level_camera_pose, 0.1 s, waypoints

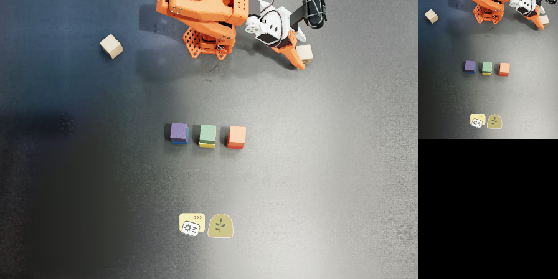R 186 672 343, 72 69 -3, 4 0 100, 54. Camera 705, 0 98 22, 100 0 0
R547668336572569497504500600054

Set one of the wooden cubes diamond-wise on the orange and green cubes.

R547671335572569497504500600055
